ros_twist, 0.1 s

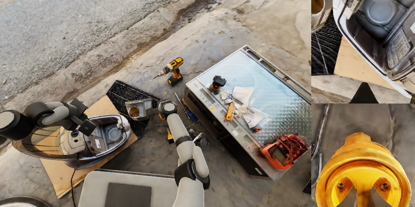R 541 -133 96, 2 4 -100, 94 34 3, 9. L 400 171 391, 11 -6 -99, -84 53 -12, 0. Camera 254 -174 935, 38 11 -92, 8 -99 -9

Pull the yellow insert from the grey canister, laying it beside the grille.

right_twist: {linear: {x: -0.006, y: 0.007, z: -0.020}, angular: {x: -0.01, y: 0.02, z: -0.01}}
right_gripper: {position: 0.000}
left_twist: {linear: {x: 0.000, y: 0.000, z: 0.000}, angular: {x: 0.00, y: 0.00, z: 0.00}}
left_gripper: {position: 0.000}
